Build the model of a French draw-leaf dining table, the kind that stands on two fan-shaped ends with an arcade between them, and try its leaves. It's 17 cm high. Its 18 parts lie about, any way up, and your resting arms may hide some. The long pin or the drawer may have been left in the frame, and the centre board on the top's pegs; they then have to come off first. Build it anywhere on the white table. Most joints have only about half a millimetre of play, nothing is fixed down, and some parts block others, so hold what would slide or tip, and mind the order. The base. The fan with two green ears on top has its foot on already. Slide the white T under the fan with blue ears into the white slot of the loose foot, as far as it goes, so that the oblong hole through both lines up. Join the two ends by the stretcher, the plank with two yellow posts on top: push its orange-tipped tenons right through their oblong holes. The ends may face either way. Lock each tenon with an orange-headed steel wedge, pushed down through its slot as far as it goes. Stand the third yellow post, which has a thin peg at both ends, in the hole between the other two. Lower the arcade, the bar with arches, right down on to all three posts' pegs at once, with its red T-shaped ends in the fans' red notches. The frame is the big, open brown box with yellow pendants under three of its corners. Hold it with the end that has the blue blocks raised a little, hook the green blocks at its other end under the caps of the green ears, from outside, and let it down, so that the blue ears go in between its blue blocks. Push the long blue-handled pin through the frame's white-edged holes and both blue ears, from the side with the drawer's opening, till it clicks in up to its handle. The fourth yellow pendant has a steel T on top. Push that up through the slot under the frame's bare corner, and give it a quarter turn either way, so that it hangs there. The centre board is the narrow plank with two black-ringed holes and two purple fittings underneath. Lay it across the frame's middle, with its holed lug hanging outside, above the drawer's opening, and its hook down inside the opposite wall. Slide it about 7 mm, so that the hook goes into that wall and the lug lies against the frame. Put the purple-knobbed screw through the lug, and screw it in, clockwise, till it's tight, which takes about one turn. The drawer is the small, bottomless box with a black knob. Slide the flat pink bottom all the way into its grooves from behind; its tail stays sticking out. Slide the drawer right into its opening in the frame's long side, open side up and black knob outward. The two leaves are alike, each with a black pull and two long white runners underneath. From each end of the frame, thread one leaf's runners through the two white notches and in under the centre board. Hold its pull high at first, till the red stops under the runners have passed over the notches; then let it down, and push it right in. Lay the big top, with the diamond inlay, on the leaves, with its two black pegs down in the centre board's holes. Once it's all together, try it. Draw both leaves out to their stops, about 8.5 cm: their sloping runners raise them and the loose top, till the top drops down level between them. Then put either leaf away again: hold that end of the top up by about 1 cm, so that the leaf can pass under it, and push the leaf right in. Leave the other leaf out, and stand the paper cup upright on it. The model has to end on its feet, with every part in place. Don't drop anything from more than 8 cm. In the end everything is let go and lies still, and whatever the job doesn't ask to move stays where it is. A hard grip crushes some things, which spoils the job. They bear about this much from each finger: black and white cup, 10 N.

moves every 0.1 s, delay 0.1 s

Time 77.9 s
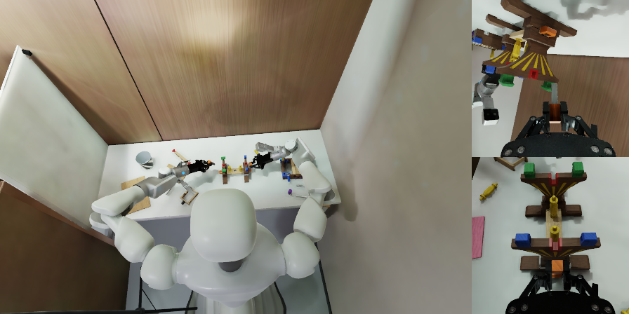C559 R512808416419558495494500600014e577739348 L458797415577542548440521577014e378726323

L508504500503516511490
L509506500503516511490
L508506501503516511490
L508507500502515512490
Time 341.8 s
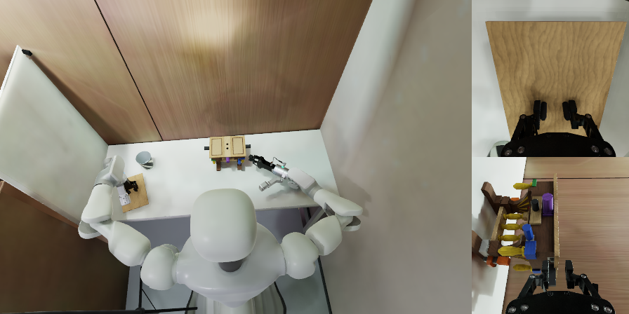C559 R511789418413501549499400500022e603750325 L351816383501600501406501465036e371719313

L524487509510506494490
L525487510511505494490e485510474
L529485510513507494490e483513471
L525488508510505494490
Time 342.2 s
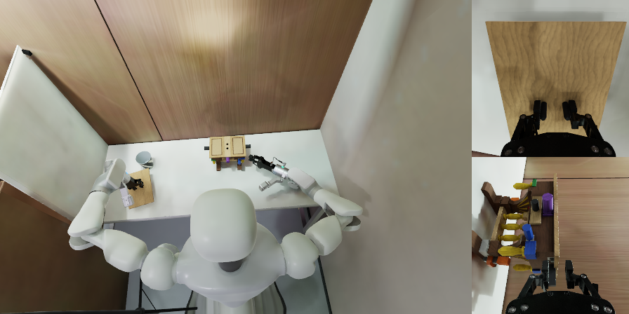C559 R511789418413501549499400500022e603750325 L361811387508598516404512475036e366719303

L526488508510506494490
L529485511513507493490
L524487508510505494490
L523487508510506494490
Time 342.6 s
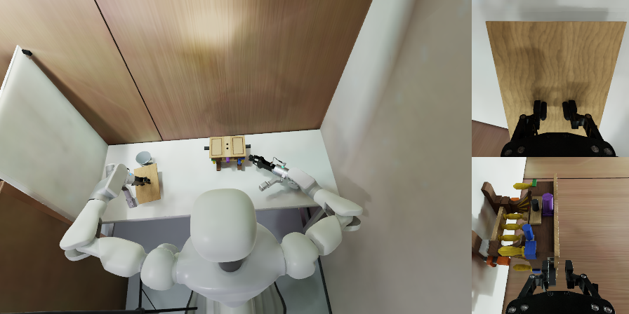C559 R511789418413501549499400500022e603750325 L372806391518594530404523486036e363722295

L529484511513507493490
L523487508510505495490
R493497493495502505496 L524487507510506495490
R485494486490504510500 L529484510513507493490
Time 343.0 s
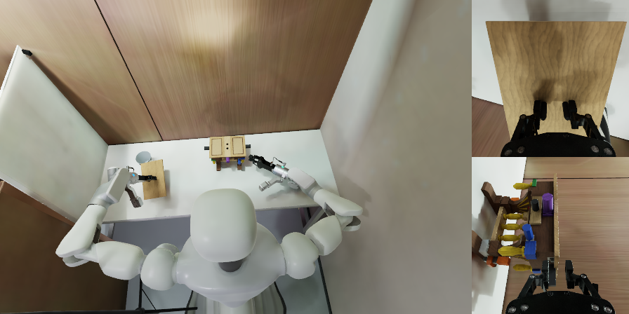C559 R511789417413500550501400501022e603750325 L381801394528587541405531499036e361723290

R485495487492503509500 L524487507510506494490
R485494488492502509500 L523488507509506495490
R484492488490504511500 L528486509512507494490
R486494490492503508500 L523489506510505495490
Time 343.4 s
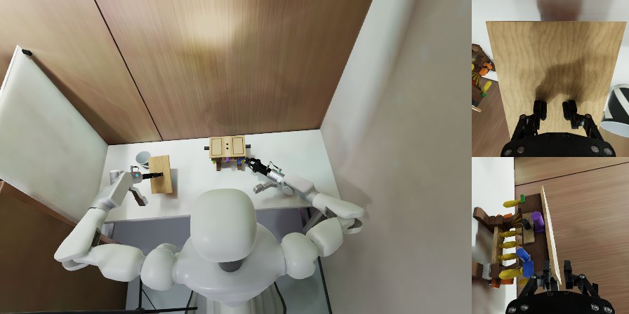C559 R506787413415496553512402512019e604751323 L390796398537578550408537511036e361725288

R486494491492502508500 L523489505509505495490
R484492492490504511500 L529485509512507493490
R485494492492502508500 L524489507510506494490
R484494492491502509500 L523491505509506495490
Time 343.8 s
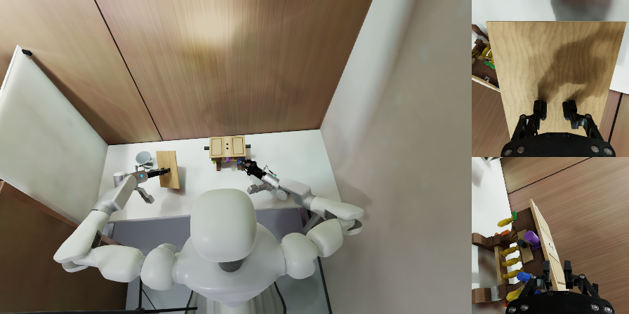C559 R499784408419492559528407526019e604752322 L402790402549564559413541527036e360726287

R483492494489504511500 L529486508512508494490
R483494493492502509500 L524489506509506495490
R484493494492502509500 L524490506509506495490
R482493495490504511500 L530486508512508494490
